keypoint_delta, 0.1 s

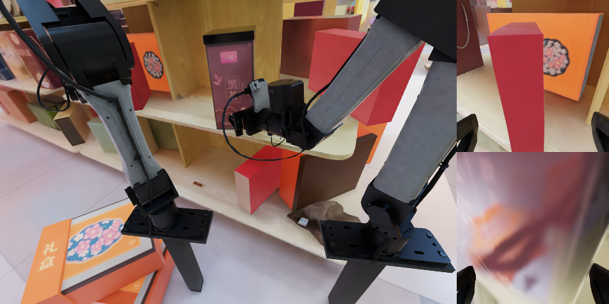R 26 272 556, -50 19 85, 86 -1 51, 98. L -400 150 697, -7 7 99, 100 -1 7, 98. Camera 319, -6 59 80, 100 9 0

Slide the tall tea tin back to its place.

R483496507499494500500496500 L496497508497498504488497496
